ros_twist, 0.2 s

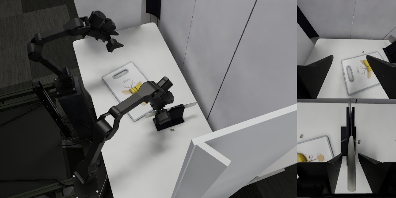R 445 -117 137, 27 0 -96, 1 -100 0, 41. L 353 297 275, 78 1 -63, 2 -100 1, 86. Camera 181 -699 1285, 17 50 -85, 95 -33 0

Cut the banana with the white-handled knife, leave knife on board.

right_twist: {linear: {x: -0.003, y: -0.001, z: 0.000}, angular: {x: 0.01, y: 0.02, z: -0.02}}
right_gripper: {position: 0.000}
left_twist: {linear: {x: 0.000, y: 0.000, z: 0.000}, angular: {x: 0.00, y: 0.00, z: 0.00}}
left_gripper: {position: 0.086}
